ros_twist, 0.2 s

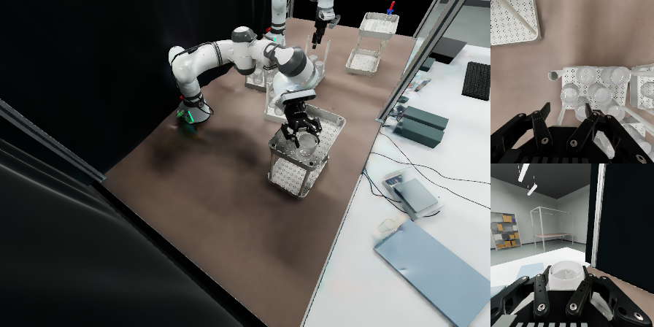R 754 -674 324, 69 -71 -11, -72 -70 0, 68. L 427 271 198, 0 -1 -100, -1 -100 1, 79. Camera 854 -1148 861, -37 44 -82, 83 56 -7

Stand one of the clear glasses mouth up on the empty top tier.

right_twist: {linear: {x: 0.000, y: -0.005, z: 0.002}, angular: {x: 0.00, y: 0.00, z: 0.00}}
right_gripper: {position: 0.028}
left_twist: {linear: {x: 0.002, y: 0.003, z: 0.001}, angular: {x: 0.01, y: -0.02, z: 0.01}}
left_gripper: {position: 0.079}
